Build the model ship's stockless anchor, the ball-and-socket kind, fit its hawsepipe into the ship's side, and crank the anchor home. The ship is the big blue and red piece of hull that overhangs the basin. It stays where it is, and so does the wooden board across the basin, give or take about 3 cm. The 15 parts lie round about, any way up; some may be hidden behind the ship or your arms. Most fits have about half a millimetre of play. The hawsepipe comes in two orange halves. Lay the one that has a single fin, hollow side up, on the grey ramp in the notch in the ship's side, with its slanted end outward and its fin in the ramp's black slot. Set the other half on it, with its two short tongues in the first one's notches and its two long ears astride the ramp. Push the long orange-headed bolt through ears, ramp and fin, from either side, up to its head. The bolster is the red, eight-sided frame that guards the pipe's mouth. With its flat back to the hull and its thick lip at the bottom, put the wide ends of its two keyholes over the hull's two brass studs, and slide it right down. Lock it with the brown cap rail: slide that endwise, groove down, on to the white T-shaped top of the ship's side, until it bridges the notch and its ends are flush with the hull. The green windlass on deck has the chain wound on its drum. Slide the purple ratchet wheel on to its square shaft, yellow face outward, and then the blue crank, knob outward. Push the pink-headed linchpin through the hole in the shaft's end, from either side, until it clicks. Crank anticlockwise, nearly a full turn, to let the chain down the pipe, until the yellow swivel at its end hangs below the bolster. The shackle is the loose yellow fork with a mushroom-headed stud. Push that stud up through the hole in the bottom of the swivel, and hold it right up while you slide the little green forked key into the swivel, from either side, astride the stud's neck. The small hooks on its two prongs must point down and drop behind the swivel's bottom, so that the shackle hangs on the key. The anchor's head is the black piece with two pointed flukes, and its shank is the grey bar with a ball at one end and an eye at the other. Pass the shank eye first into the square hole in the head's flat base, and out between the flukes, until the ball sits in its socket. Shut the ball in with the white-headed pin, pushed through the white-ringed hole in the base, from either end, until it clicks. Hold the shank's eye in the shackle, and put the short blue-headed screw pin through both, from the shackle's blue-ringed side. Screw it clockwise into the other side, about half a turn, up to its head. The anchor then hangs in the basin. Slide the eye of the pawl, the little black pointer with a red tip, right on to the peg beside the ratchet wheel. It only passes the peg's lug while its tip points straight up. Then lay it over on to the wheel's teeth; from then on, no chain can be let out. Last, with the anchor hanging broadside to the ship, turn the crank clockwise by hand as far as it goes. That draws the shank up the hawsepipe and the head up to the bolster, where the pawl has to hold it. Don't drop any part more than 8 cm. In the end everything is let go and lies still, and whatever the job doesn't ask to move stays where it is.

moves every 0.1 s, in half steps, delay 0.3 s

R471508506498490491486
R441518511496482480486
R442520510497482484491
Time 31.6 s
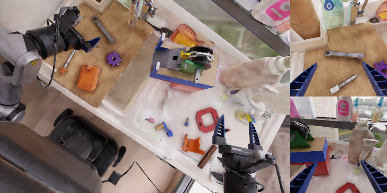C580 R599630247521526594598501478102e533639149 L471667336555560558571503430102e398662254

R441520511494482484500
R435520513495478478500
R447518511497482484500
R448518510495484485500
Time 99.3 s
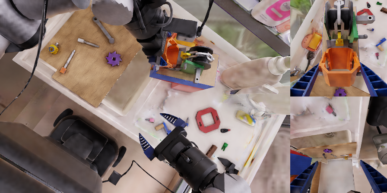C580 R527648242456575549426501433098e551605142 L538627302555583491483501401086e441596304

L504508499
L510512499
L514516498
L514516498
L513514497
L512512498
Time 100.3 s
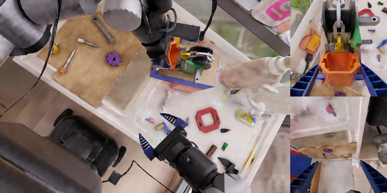C580 R527648242456576549426501433098e551605142 L542631301555583491483500401086e444598302

L506506500
L504504499
L504504499
L506504500
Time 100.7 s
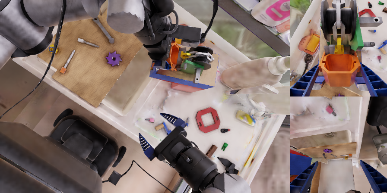C580 R527648242456576549426501433098e551605142 L543633301555583491483500401086e445598302

L504504499
hold
hold
hold
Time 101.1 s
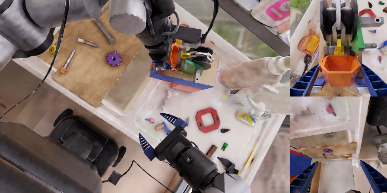C580 R527648242456576549426501433098e551605142 L544634301555583491483500401086e445598301

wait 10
L503502500499500498514
L503502500499500498510
L503502500500500500508
hold
hold
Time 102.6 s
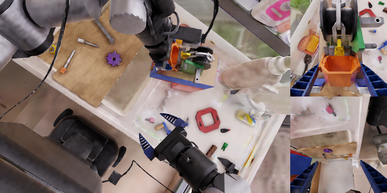C580 R527648242456576549426501433098e551605142 L544634301555583491483500401087e446598301

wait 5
L476464502
L451430507
L456402506495500488460
L466400497490502479460
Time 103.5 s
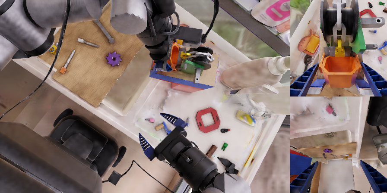C580 R527648242456576549426501433098e551605142 L544633301555583490483500401095e445598302

L472400489485504473461
L474402488483504470481
L478402487481502469493
L478402487481502469500
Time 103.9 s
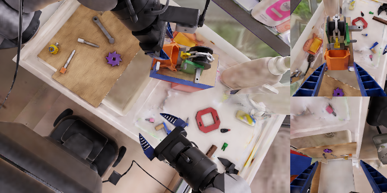C580 R527648242456576549426501433098e551605142 L536615300562577486481497402056e438594306

L488442495489502481500
L494482502496500493500
hold
hold
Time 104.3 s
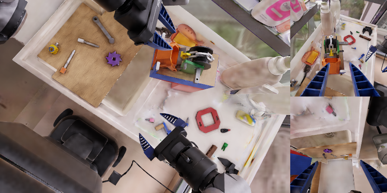C580 R527648242456576549426501433098e551605142 L532596297576561476477489403043e430595309

hold
hold
hold
hold
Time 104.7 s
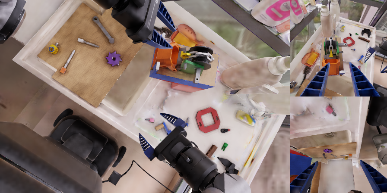C580 R527648242456576549426501433098e551605143 L531595297577559475477489403043e430596310

hold
R477508519493508501460
R456514538485514505460
R438516542483510504460
R460512527488506502464
R458510525490506501476
R449512533486512502490
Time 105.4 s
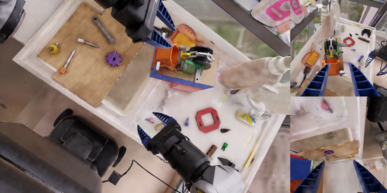C580 R522650247458578547421494439061e555601147 L531595297577559475477489403043e429596310

R436512539484510503500
R455506528490504501500
R451504526492506499500
R444510530487512500500
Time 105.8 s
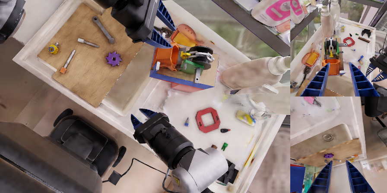C580 R514653254461582542416486448031e561598158 L531595297577559475477489403043e429596310

R426510534487510500500
R451504523492506499500
R450506522492506499500
R445514528489514499500e493500593
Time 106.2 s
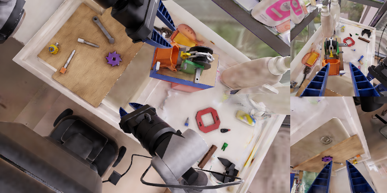C580 R505655259463585538412482456031e564604172 L531595297577559475477489403043e429596310

R429514531489514499500e486490610
R456510519493508498500
R454512520493508498500
R448520528490518498500e472488587
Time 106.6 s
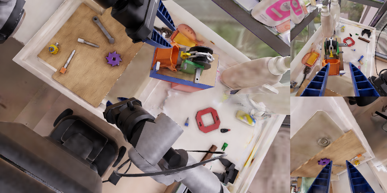C580 R493658265467588534408478469031e562609193 L531595297577559475477489403043e429596310

R432520531492518499500e464478599
R460514521495510497500
R460516521495510497500
R452522530493520498500e456484572
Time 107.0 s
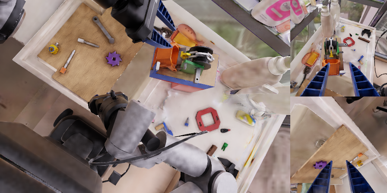C580 R483661270471590532405476481031e557608210 L531595297577559475477489403043e429596310

R438526532492520499500e445474581
R464516523496512498500
R463516524496512498500
R453524532494520500500e446478557
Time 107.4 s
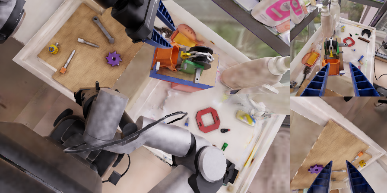C580 R473665276476592531403476495031e549606224 L531595297577559475477489403043e429596310

R442526537492522499500e432468566
R468516524495512497500
R464516526496512498500
R453522532493520498500e434476543
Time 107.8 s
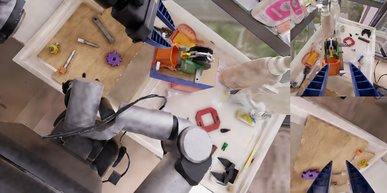C580 R464669281480593529403476509031e539603235 L531595297577559475477489403043e429596310

R445522537493520498500e421466546
R466512531497512497500
R473510523496510498500
R470510520493512498500e449476520
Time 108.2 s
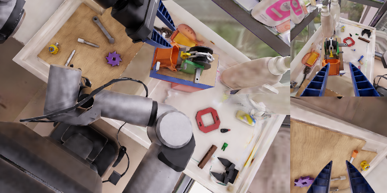C580 R455673287484595527405477522031e528600243 L531595297577559475477489403043e429596310

R470508520496510498500e449468520
R481504521499506496500
R486506514497506497500
R486504512497506500500
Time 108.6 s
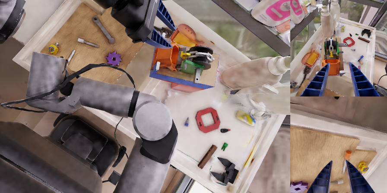C580 R448676292487596524407479530031e517596248 L531595297577559475477489403043e429596310

R487504509e477480507
R488502508499504498500e475476505
R493502511
R492502509499504498500
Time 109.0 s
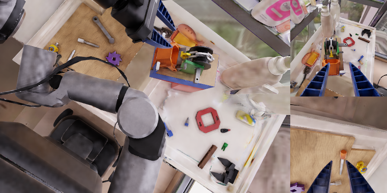C580 R445677294489597523408481534031e511595250 L531595297577559475477489403043e429596310

R494502505
R495500504
Re493488501
Re496488501
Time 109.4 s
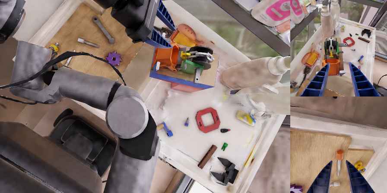C580 R443677296490597522409482537031e507592251 L531595297577559475477489403043e429596310

R503500503
R504500502
hold
hold
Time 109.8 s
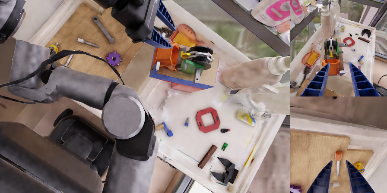C580 R442678296490597522409482537031e506591251 L531595297577559475477489403043e429596310

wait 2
R496512501
R494522502502502499500
R493526498
R496518498
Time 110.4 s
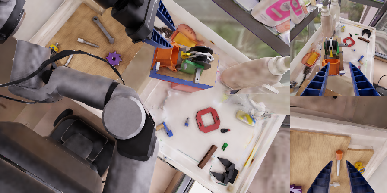C580 R442678296490597523409482537031e506591251 L531595297577559475477489403043e429596310

R497514500
R497514500
R496516498
R497516500e490498501
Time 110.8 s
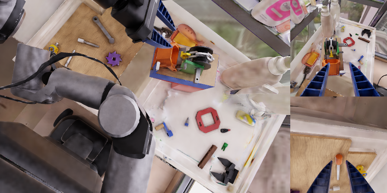C580 R441682296491597523409482538031e504593251 L531595297577559475477489403043e429596310

R497514500e491496502
R501508502502500499489
R500504500502500499489
R500502500500500500473
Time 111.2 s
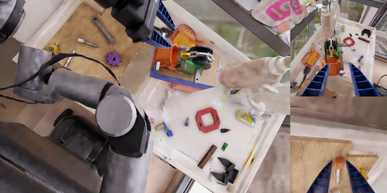C580 R441684296490597523409482538031e503594251 L531595297577559475477489403043e429596310

R497500500500500500479
R499500498500500500485
R499500498500500500485
R500500500500500500485
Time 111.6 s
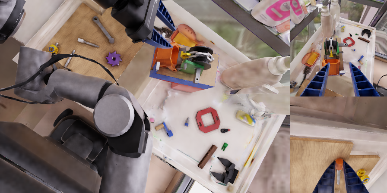C580 R441685297491597524409482538016e502593251 L531595297577559475477489403043e429596310

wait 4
R522468486500498500490
R546434474500496500490
R562438474501494502490
R562460474503490503490
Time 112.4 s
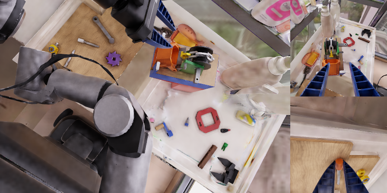C580 R442684296491597524409482538016e504592251 L531595297577559475477489403043e429596310

R563472472501490502490
R562474471501492502490
R562474471501494502490
R562476471500494500490
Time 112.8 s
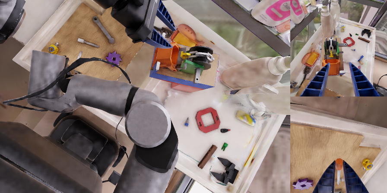C580 R452675291489596524408481534016e517586248 L531595297577559475477489403043e429596310

R561476469500494500490
R559474468
R558474466500496500490
R558472466
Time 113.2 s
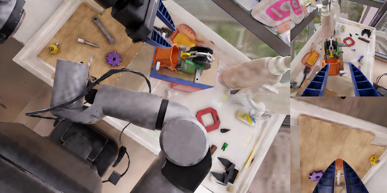C580 R467669285488596524406481528016e532580241 L531595297577559475477489403043e429596310

R558472466500496500490
R558472466
R555470466500498500490
R555468466502498499490
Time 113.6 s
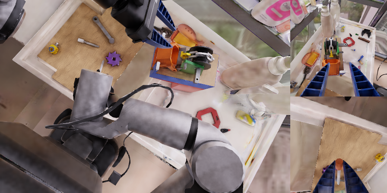C580 R479664278488596524405482525016e543576231 L531595297577559475477489403043e429596310

R556468468502498499490
R558468466500498497490
R559466468500498497490
R558466469500498497490
